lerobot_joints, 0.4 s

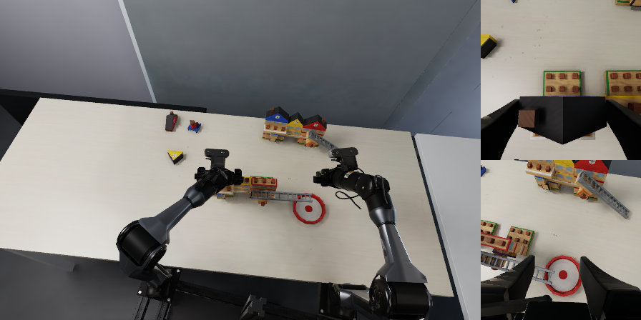R joints 11 79 -63 19 47 -16, 346 -218 247, 57 25 -78, 24 -96 -14, 56. L joints -38 87 -67 19 49 -45, 343 139 160, 50 2 -86, 5 -100 0, 97. Camera -120 43 1056, 51 3 -86, 10 -99 3
{"right_j1.pos": 10.6, "right_j2.pos": 78.7, "right_j3.pos": -63.0, "right_j4.pos": 19.2, "right_j5.pos": 47.0, "right_j6.pos": -16.4, "right_grip.pos": 57, "left_j1.pos": -38.2, "left_j2.pos": 87.2, "left_j3.pos": -67.1, "left_j4.pos": 18.8, "left_j5.pos": 48.6, "left_j6.pos": -45.4, "left_grip.pos": 100}

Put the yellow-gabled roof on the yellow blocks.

{"right_j1.pos": 10.6, "right_j2.pos": 78.7, "right_j3.pos": -63.0, "right_j4.pos": 19.2, "right_j5.pos": 47.0, "right_j6.pos": -16.4, "right_grip.pos": 57, "left_j1.pos": -38.6, "left_j2.pos": 84.6, "left_j3.pos": -72.1, "left_j4.pos": 16.8, "left_j5.pos": 56.1, "left_j6.pos": -42.6, "left_grip.pos": 100}
